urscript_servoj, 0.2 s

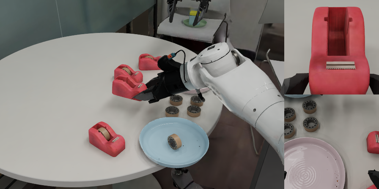R joints -75 -17 76 -98 25 14 81, 365 -251 201, 5 66 -75, 100 -9 0, 72. L joints 91 -70 -43 -112 -37 28 53, 430 30 73, 85 -4 -52, -7 -100 -3, 50. Camera 192 712 562, 26 -78 -57, -95 -32 0
servoj([-1.3126, -0.3033, 1.3264, -1.7079, 0.4357, 0.2419, 1.4214]) # right
rq_move(0) # right
servoj([1.5872, -1.2283, -0.7524, -1.9490, -0.6380, 0.4814, 0.9337]) # left
rq_move(78) # left

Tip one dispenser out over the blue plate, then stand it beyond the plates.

servoj([1.5762, -1.2731, -0.7498, -1.9073, -0.6359, 0.4688, 0.9520]) # left
rq_move(226) # left
